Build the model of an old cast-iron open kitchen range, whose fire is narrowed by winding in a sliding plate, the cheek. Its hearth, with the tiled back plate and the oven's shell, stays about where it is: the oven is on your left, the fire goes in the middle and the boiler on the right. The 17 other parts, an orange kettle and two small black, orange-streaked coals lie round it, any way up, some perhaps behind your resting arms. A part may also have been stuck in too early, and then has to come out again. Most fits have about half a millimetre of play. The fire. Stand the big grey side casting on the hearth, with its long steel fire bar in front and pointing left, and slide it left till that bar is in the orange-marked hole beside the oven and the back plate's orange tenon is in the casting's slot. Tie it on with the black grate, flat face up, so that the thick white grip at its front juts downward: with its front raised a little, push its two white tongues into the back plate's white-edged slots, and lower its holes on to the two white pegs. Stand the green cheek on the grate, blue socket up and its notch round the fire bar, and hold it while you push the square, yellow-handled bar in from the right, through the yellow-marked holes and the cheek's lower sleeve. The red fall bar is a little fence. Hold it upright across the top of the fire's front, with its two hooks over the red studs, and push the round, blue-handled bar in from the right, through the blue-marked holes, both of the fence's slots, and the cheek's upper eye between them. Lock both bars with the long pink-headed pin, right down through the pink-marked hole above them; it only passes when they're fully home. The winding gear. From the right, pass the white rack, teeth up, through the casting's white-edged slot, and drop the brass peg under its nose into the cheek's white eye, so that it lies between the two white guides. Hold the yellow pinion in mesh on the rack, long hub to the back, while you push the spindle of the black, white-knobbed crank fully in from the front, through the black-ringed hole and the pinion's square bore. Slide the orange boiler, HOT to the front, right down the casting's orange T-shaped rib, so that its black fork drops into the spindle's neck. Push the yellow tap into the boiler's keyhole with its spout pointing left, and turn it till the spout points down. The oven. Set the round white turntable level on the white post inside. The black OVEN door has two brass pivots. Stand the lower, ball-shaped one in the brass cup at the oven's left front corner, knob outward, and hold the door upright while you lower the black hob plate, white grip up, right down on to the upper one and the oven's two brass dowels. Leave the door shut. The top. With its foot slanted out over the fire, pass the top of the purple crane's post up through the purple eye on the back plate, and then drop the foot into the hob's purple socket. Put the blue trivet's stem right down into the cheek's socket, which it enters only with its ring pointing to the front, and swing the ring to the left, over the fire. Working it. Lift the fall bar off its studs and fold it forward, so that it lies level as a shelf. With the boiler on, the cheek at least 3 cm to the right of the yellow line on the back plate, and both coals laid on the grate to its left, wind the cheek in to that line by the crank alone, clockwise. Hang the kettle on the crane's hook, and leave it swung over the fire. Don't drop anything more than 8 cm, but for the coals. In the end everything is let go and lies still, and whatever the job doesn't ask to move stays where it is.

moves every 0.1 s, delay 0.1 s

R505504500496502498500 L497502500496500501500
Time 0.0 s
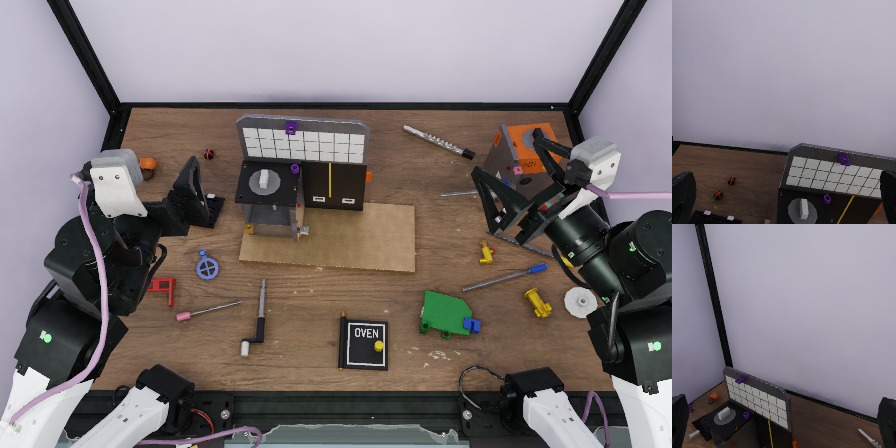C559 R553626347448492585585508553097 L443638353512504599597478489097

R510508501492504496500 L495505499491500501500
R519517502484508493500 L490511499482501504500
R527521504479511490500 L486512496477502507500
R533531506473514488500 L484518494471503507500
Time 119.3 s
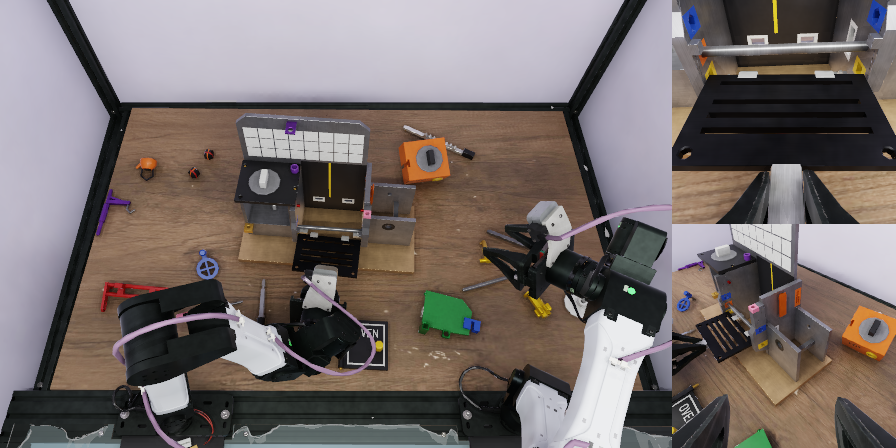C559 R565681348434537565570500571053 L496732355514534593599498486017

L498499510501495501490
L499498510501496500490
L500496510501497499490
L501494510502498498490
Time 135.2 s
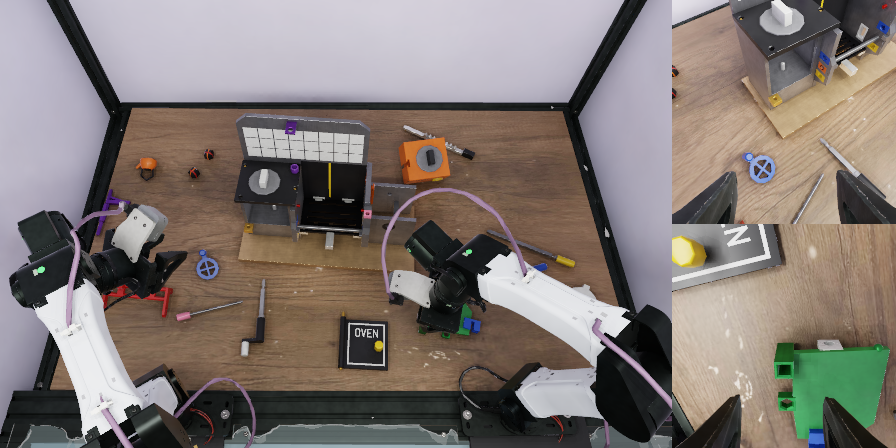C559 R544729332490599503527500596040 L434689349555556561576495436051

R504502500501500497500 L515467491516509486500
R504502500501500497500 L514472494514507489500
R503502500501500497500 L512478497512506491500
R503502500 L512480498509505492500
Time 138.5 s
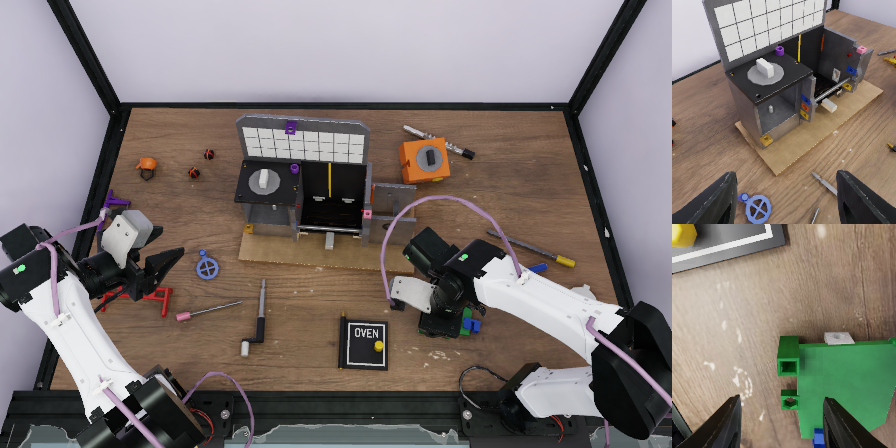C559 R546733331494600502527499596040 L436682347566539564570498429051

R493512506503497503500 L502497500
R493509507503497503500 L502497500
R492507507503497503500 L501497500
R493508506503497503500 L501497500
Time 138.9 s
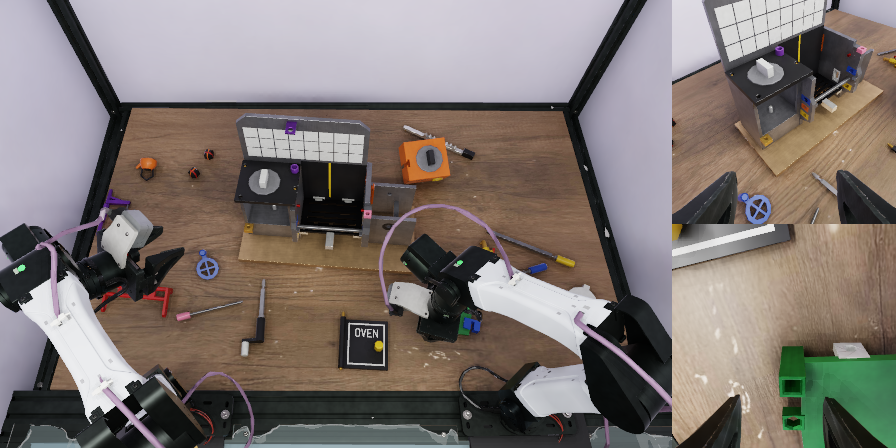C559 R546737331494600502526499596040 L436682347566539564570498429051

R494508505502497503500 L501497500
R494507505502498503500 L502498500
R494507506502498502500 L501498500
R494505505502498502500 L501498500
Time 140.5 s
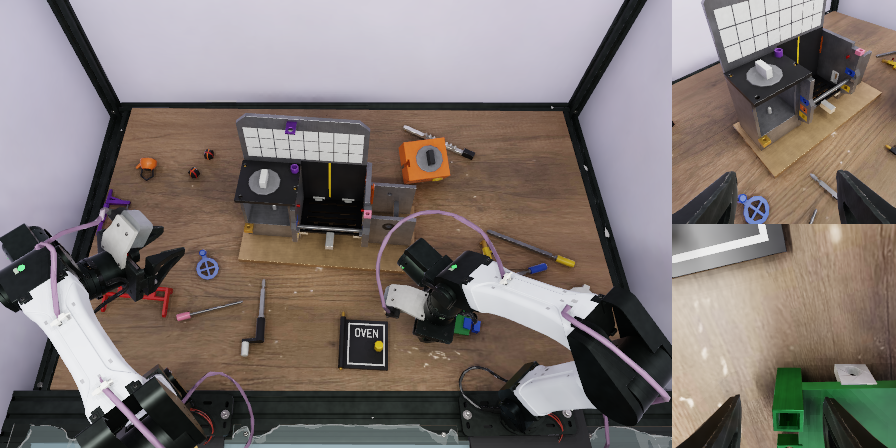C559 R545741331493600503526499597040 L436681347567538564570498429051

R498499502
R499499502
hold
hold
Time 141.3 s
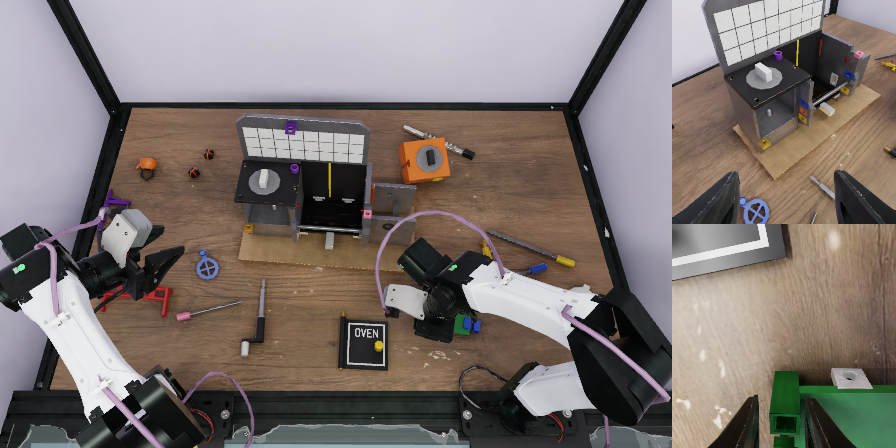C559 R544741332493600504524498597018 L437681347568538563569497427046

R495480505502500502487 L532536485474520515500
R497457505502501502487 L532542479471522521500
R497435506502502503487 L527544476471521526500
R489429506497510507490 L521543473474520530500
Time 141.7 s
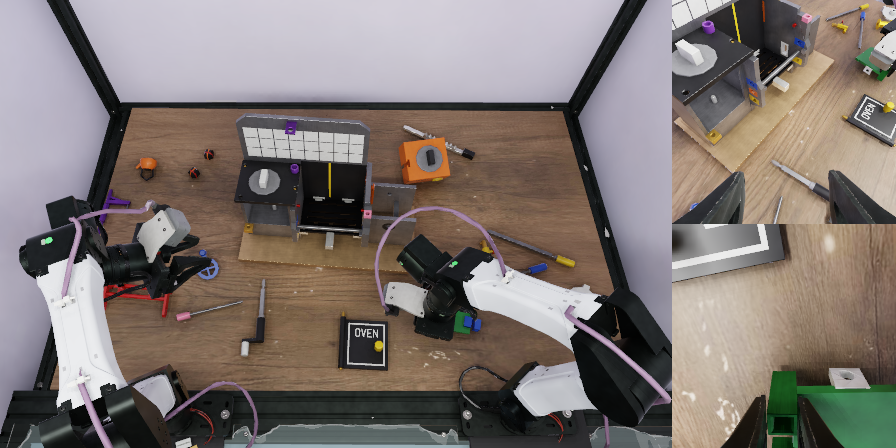C559 R543737333492600504524497597014 L449688344576555536549490413043

R484436502490518510490 L516541471477520533500
R478456497481524513490 L510538471481519535500
R472470494476528515490 L505536473485519537500
R465474496474530518490 L500532475490519539500
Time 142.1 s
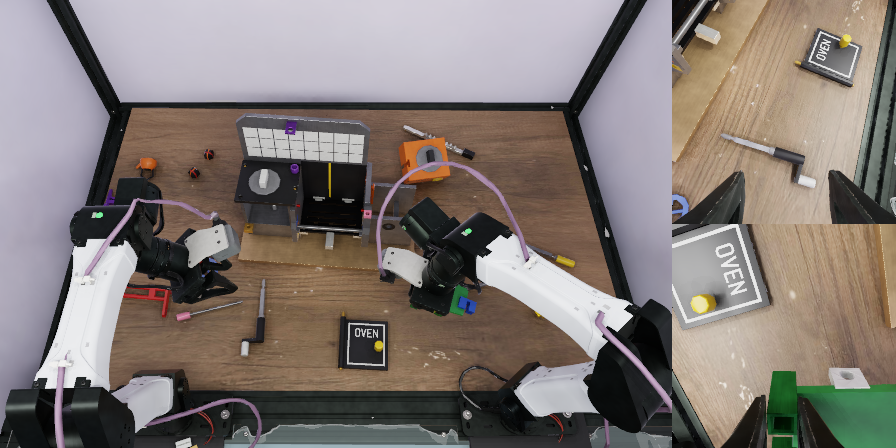C559 R537719337482598502535504593014 L459698336563577504527482405043

R459471500476531521490 L497529477494520541500
R455466504477532523490 L494524481500520541500
R454464505477533525490 L492521484505520541500
R453462506477533525490 L490515489511520540500
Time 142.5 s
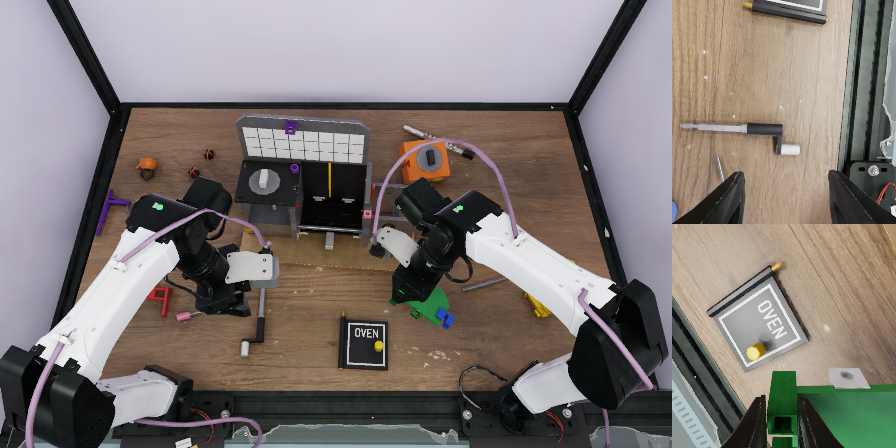C559 R527714337465593489556530577014 L464705328534593486505483402043

R451461508477533525490 L491511493515520539500
R451461508478531525490 L493505498520521536500
R453463506478530524490 L496501501524521534500
R455464506479528523490 L499496504529521530500
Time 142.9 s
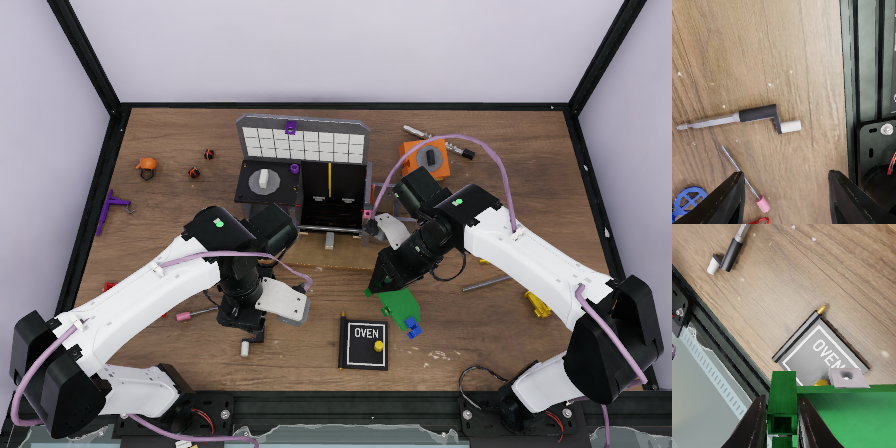C559 R517707339445582485567554550014 L468709323502600493482493402043

R457465507480527523490 L503492505532522527500
R463468504482523520490 L508487505535522522500
R468469502485519518490 L513482506537523519500
R474470502490514516490 L519477503539523514500
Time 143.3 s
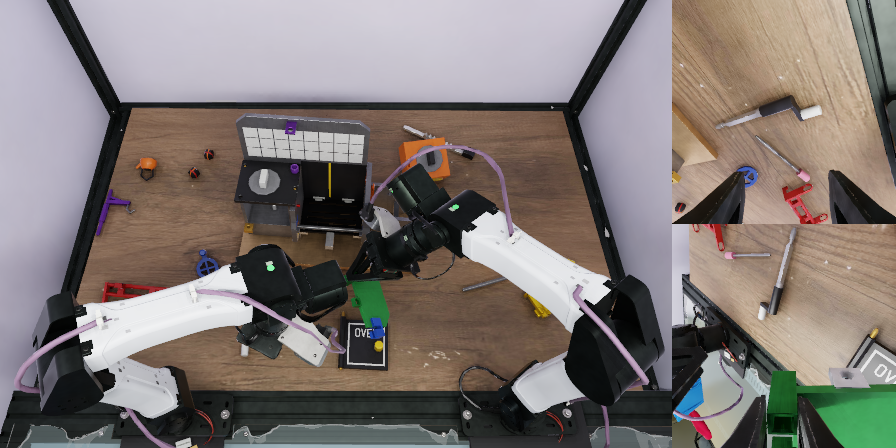C559 R507703342431571489568570522014 L474709319484597518455509411043

R479473501492511514490 L523474501540524510500
R484478500495507511490 L526470496541525504500
R486481499496504509490 L529467492541526500500
R489483497498501508490 L531463485541526495500
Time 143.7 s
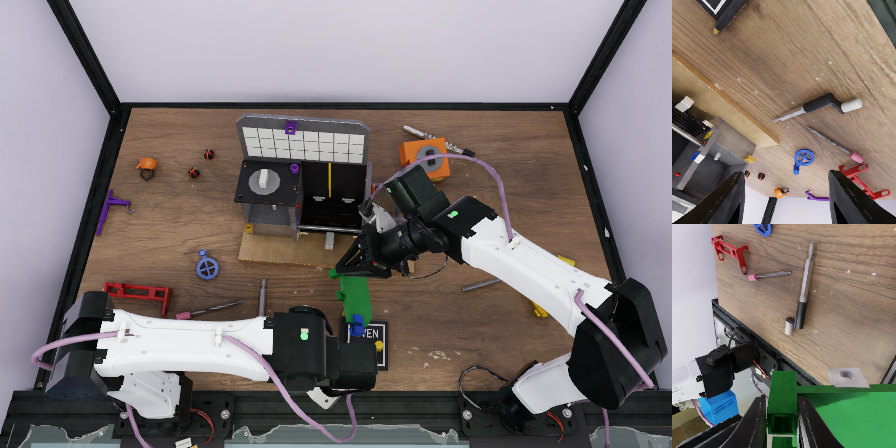C559 R503701343425565493565576508014 L484705312488586549431529434043

R491484496499500507490 L534461480540527492500
R493485495499499506490 L534463477538527489500
R493486495500499506490 L534466476537527486500
R493486494500499506490 L527475497529519488500
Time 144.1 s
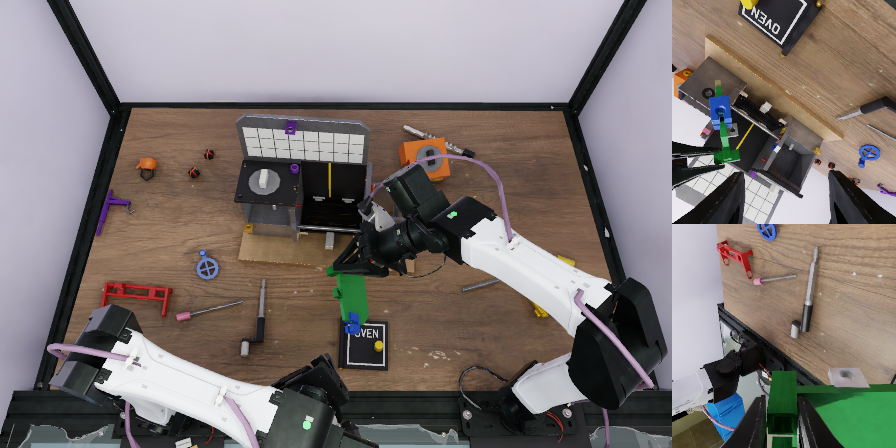C559 R502700344424564493564576506014 L493700301512570571418547467043

R493486494500499506490 L522484517523511489500
R494486495500498506490 L515491528517505493500
R494486495500498506490 L510492530514503495500
R494486495500498506490 L509487521512503495500
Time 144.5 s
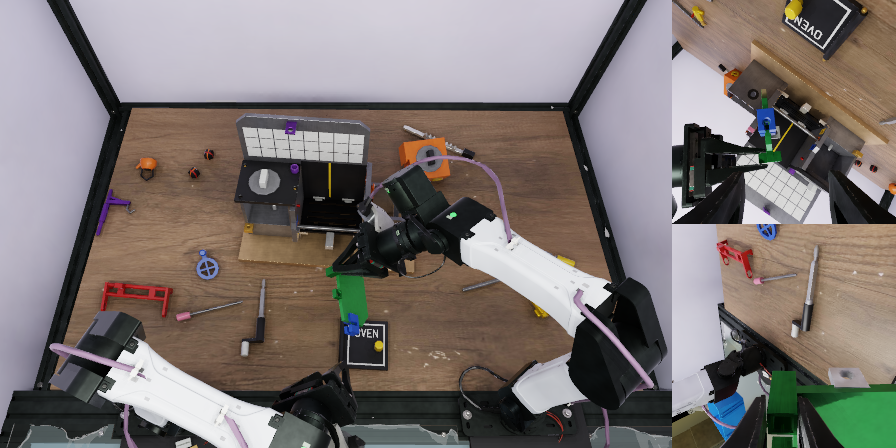C559 R502700343424564493564577505014 L499700301524559577419556483043

R494486496501498506490 L507486515510503496500
R494486496501498506490 L504486512510502497500
R495486496501498506490 L501487511510502498500
R495486496501498506490 L499487511510501498500
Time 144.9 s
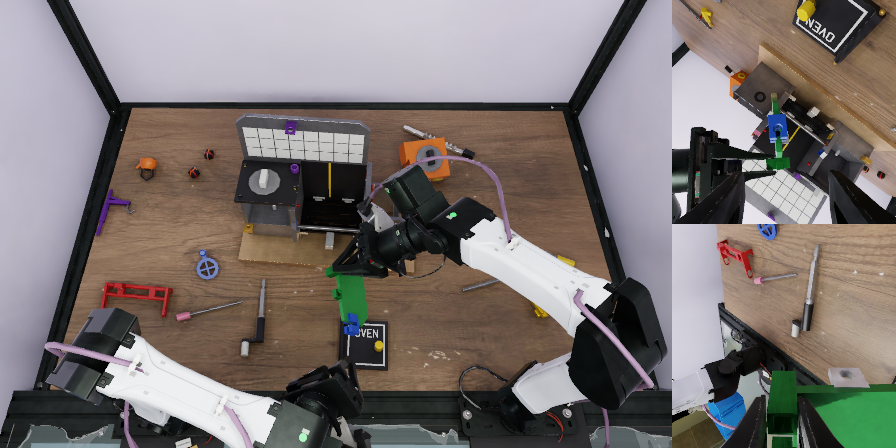C559 R502700343424564493564577505014 L501700302527559576420557484043

R494486496501498506490 L498487511511501498500
R494486496500499506490 L497487512511500498500
R495486496500499506490 L497487512511500498500
R495486496501498506490 L497487512511500498500
R495486495501498506490 L497487512511500498500
R495486495501498506490 L497487512511500498500
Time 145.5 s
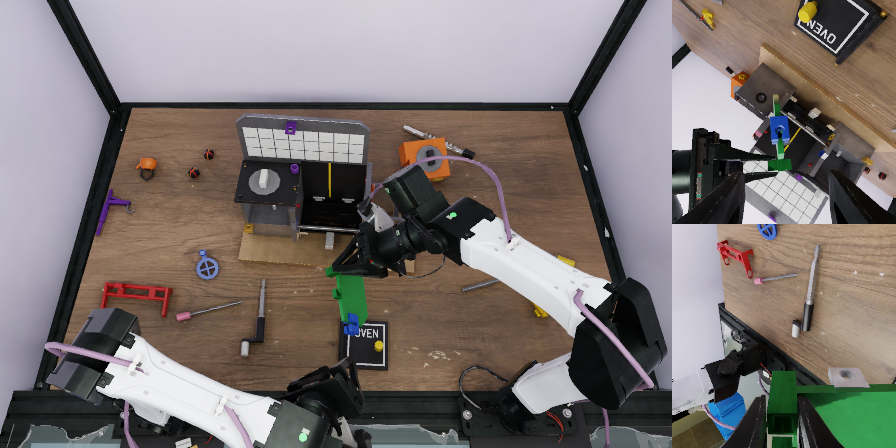C559 R502700343424564493564577505014 L502700302527559576420557484043

R495486495500498506490 L497487511510501498500
R494486496501498506490 L498488509508500498500
R494485496501498506490 L499490507506500498500
R495485496501498506490 L500492505505500499500
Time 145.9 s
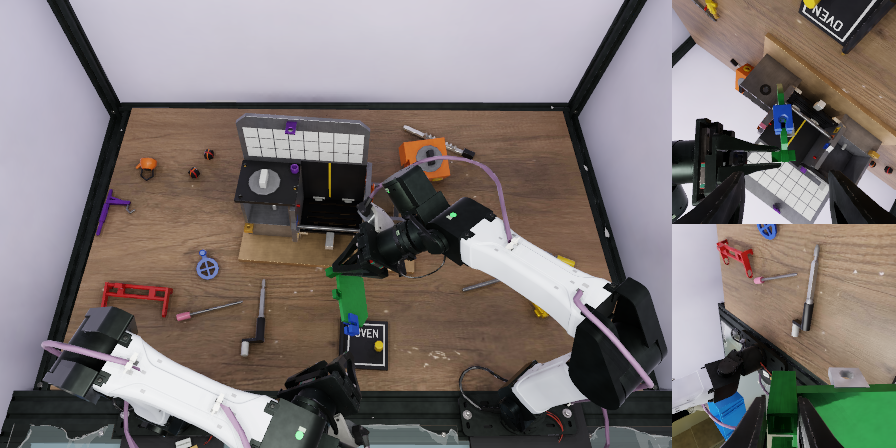C559 R502700343424564493564577505014 L501698304528555579420559487043

R495485496501498506490 L500493505505500499500
R494485496501498506490 L500493504505500499500
R494485496501499506490 L501493505505500499500
R495486496501499506490 L500493504505500499500
R495485496501498506490 L500493504505500499500
R495486496501498505490 L500493504505500499500
R495485496501498506490 L500494504505500499500
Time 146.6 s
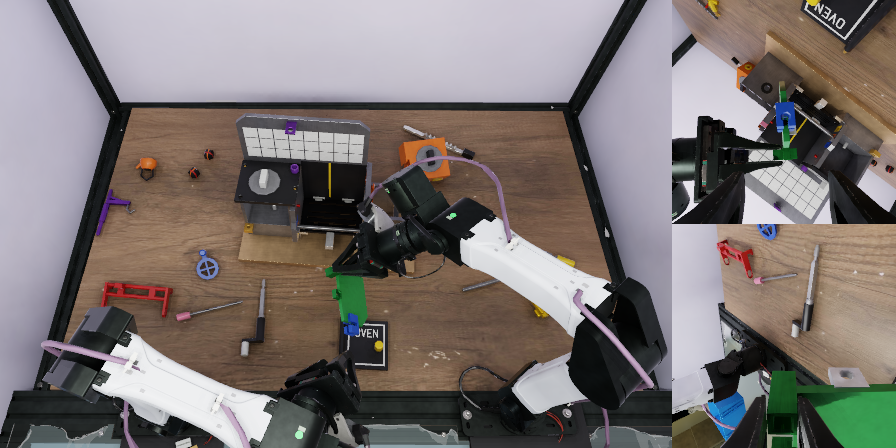C559 R502700343424564493564577505014 L501698304528554579420559487043

R495485496501499506490 L500494504505500499500
R495485496500499505490 L500495503504501500500
R495485496500499505490 L500496503503501500500
R495485496501498505490 L500496503
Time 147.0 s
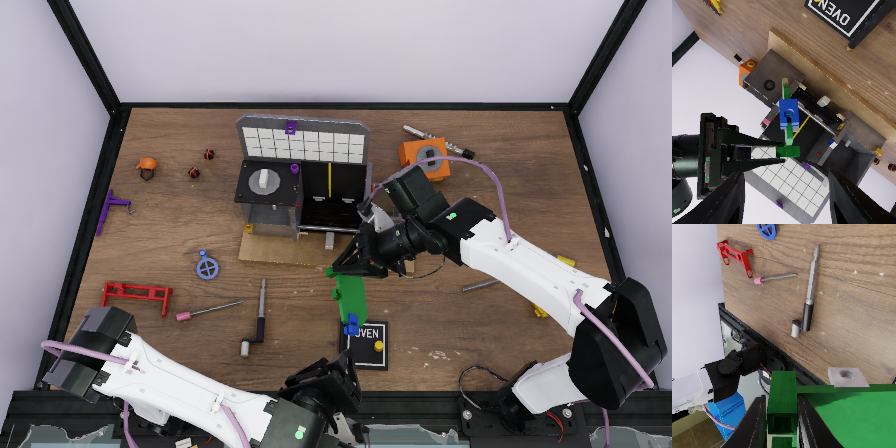C559 R502700343424564493564577505014 L501697304528553580421560488043

R495485496501498506490 L500496503
R495485496501498506490 L500496502
R495485496500499505490 L500497502
R495485496500499505490 L500497502
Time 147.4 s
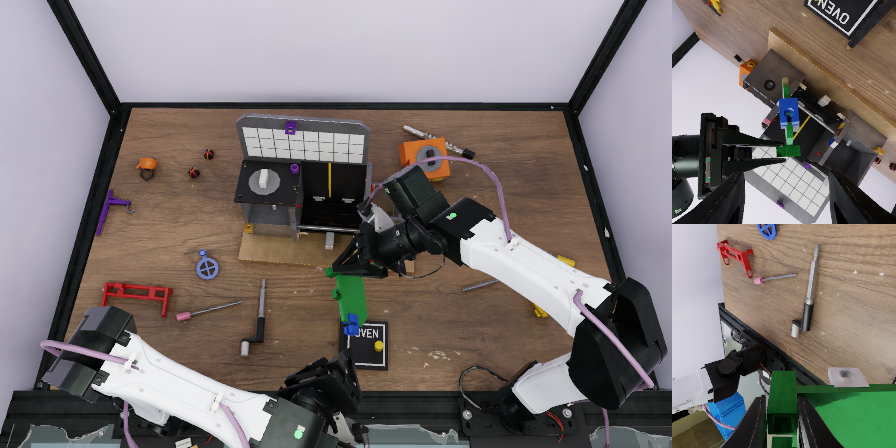C559 R502700343424564493564577505014 L501697305528553580420559489043

R495485496500499505490 L500497502
R495485496501498506490 L500497502
R495485496501498506490 L500497502
R495485496501498506490 L500497502
R495485496501498505490 L501497501
R495485496500499505490 L501498501
R495486496501499505490
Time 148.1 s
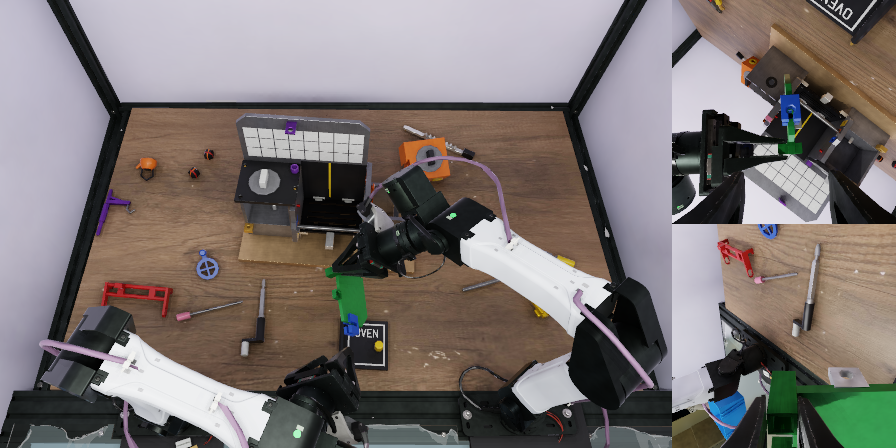C559 R502700343423564493564577505014 L501697305528552581420560490043

R495486496501499505490
R495486497501499505490
R495486496501499505490
R495486496501499505490
R495486496501499505490
R495487496501499505490
R495487496501499505490
R496489497501499504490
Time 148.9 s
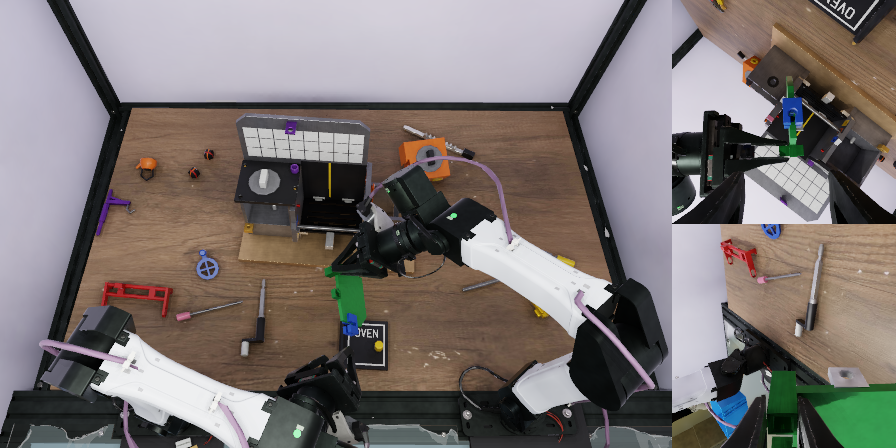C559 R501699343423563493563578505014 L501696305529551581421560490043

R497492498500499503490
R498493498
R498493498
R498493498
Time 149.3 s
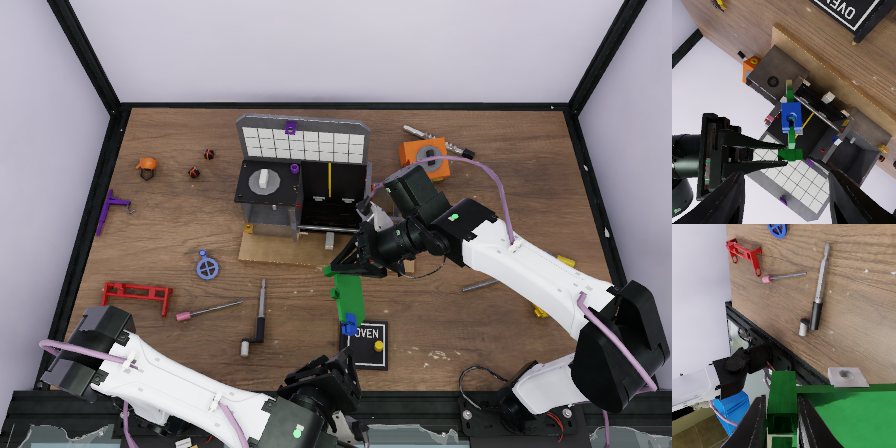C559 R501698343422562493562578506014 L501696305529551581421560490043

R498494498
R498494498
R498494499
R498494499
R498494499
R498494499
R498494499
R498494499
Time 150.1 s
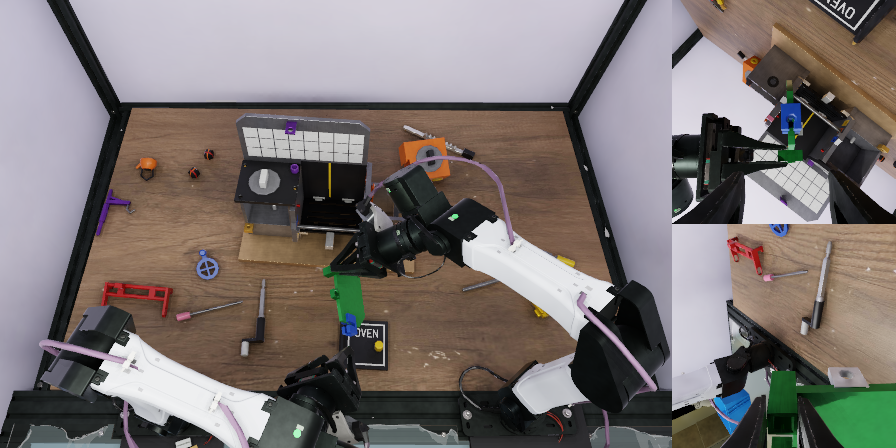C559 R501698342422562492561579506014 L501696305529551581421560490043

R498495500
R499496500
R499496501
R499497501
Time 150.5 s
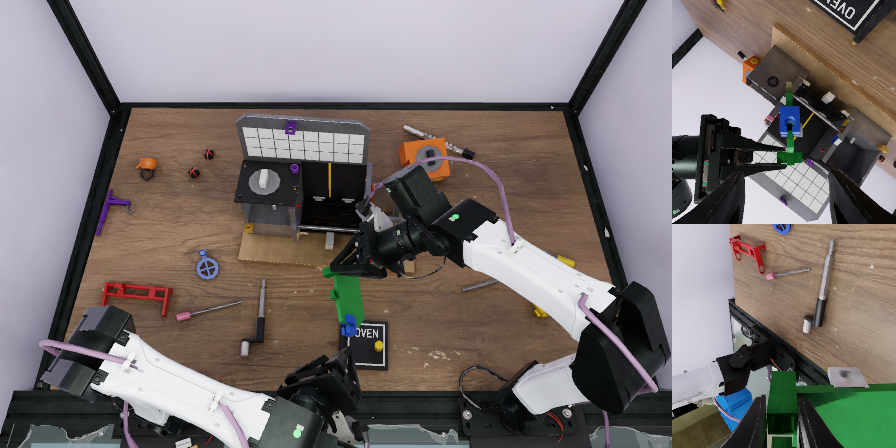C559 R501697342421561492561579505014 L501696305529551581421560490043

R499497501
R499497501
R499498502 L501503504
R499498502 L503506508
R499498501 L506511516
R499498502 L510514520499502499500
R499498502 L510511514498502499500
